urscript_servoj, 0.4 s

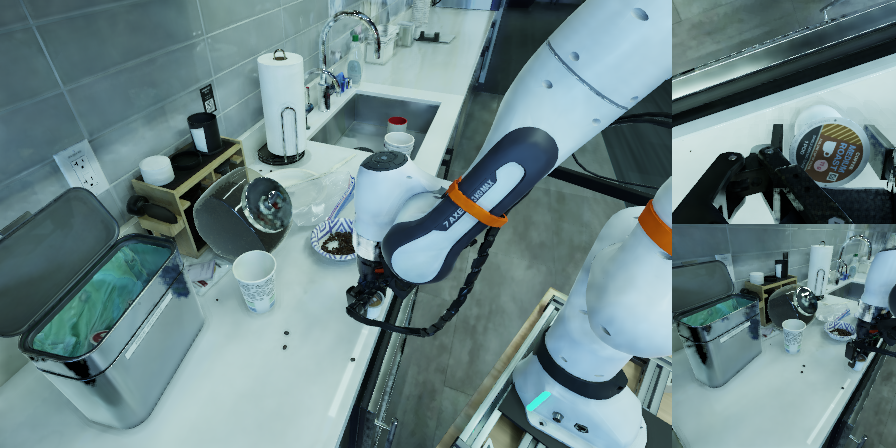R joints 11 -10 13 -161 4 151 15, 340 146 26, -1 0 -100, -6 100 0, 61. Camera 52 538 650, 54 -54 -64, -71 -71 0
servoj([0.1871, -0.1742, 0.2316, -2.8137, 0.0759, 2.6428, 0.2687])
rq_move(79)

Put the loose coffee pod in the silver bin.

servoj([0.1835, -0.1742, 0.2376, -2.8177, 0.0700, 2.6564, 0.2866])
rq_move(197)
